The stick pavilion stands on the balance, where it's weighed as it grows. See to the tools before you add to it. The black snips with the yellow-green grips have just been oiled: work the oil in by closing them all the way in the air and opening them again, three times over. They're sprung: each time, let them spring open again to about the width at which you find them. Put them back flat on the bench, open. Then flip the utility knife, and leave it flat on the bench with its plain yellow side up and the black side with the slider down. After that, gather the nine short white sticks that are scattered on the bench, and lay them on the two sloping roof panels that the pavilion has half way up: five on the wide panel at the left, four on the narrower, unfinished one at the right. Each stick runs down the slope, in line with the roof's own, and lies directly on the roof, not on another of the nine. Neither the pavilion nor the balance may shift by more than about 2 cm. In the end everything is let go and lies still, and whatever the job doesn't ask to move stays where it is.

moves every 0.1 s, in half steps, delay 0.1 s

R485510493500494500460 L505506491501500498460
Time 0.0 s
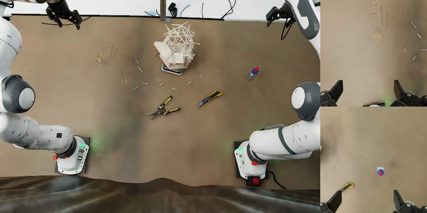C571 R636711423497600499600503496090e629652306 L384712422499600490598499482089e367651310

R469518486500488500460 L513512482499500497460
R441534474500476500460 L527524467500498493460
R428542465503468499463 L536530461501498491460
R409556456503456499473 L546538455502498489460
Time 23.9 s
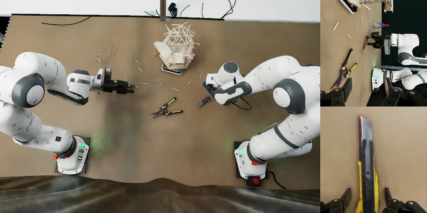C571 R582818376500600499446500584061e617658320 L459776369597522493522402498063e373655319

R499504502500500500460
R500502500500500500460
R500502500500500500460
R500502500500500500460
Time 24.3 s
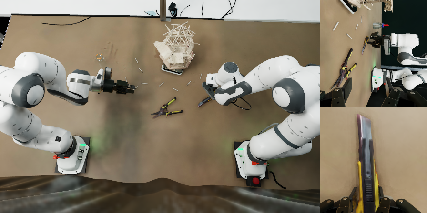C571 R582818376500600499446500584041e617658320 L459776369597522493522402498063e373655319

R500488500500500500460
R498474499
R487438494498502499490
R480414488497506498490
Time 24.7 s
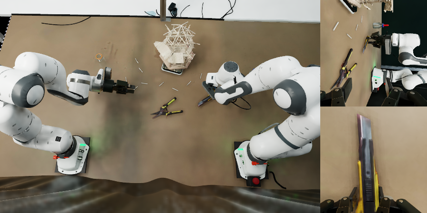C571 R582815377500600500446500584041e617657317 L459776369597522493522402498063e373655319

R460402478480528490490
R447408472463550484490
R429424478453560485490
R430440481452562490490
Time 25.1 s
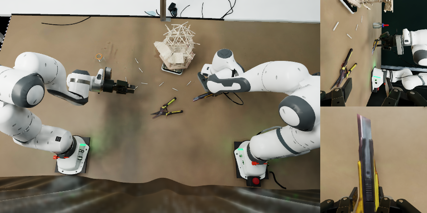C571 R573796372505598482471519594041e616653307 L459776369597522493522402498063e373655319

R434460474453560497490
R430460476452560501490
R429462478453562509490
R429466478454562514490
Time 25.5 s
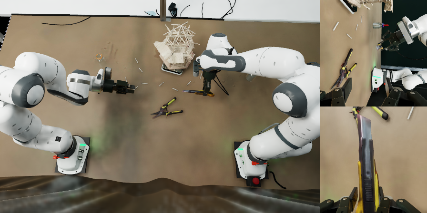C571 R561788368495588453511547588041e615657317 L459776369597522493522402498063e373655319

R428472480457562521490
R427472477458562523490
R424476479462562528490
R425478480466562533490
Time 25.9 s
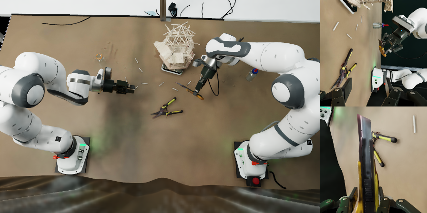C571 R544782363453563438539578550041e618661325 L459776369597522493522402498063e373655320

R420480482473564537490 L513502498499498497500
R420482482476564539490 L527504498499498495500
R415484481483564543490 L551508496500496488500
R411484485486564546490 L567512498500496481500
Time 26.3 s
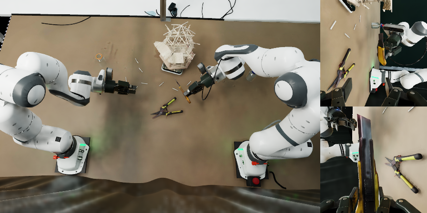C571 R528779360415533459530594514041e620662326 L462776368598519494519402499063e374656322

R400492488491564546490 L583512499500494477500
R390496489495564546490 L589512500499492474500
R398500494499540528490 L579508501500494481500
R413506496504516509490 L563508501501496491500
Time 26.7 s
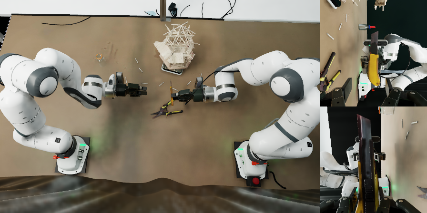C571 R508778357400502498502600499041e618667333 L479778367600503497503400501063e380663333

R441494513 L536500506
R462496509 L525500501
R488500500 L511504502
R496496507 L504504505
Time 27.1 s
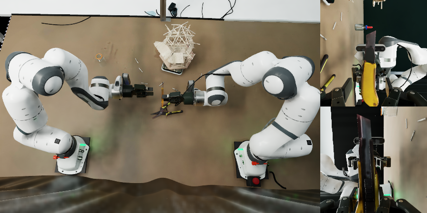C571 R497779356400501501501600500041e613671338 L486778366600500498500400500063e383666337

R497492505 L502504504
R498492503
R499494502
R499494502
R499494502
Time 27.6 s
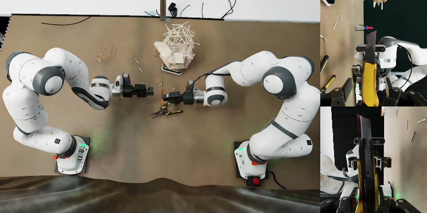C571 R496779357400501501501600500041e613672338 L486778367600500498500400500063e383666337

R499496502
hold
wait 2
L517500499
L534500497
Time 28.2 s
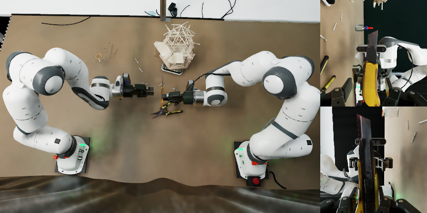C571 R496778357400500502500600500041e613671338 L486779367600500499500400500063e383666337

L553502497
L557502499
L544502501
L529502502
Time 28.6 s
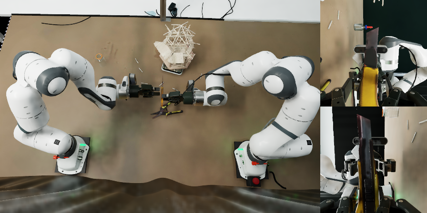C571 R496778357400500502500600501041e613671338 L497779366600500499500400500063e387668338

L512500500
L504500500
L503500499500500500460
L503500499500500500460
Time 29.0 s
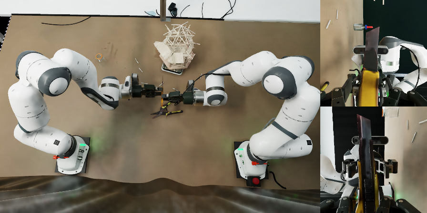C571 R496778357400500502500600501041e613671338 L499779367600500499500400500061e388669339

L503500499500502500460
L500500500500502500460
L500500500500500500460
L498500499500500500464
